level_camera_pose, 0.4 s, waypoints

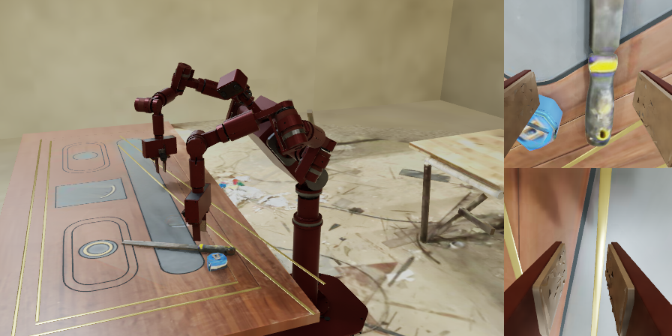R -399 740 2010, -1 100 0, -85 -1 -52, 23. L -166 724 1388, 0 100 0, 18 0 98, 57. Base. Head 46 46. Camera 801, 0 34 94, 100 0 0
R400685752499600500415499448023 L459681597500600500518500598057 B500500500 E500500

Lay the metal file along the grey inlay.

B515487500
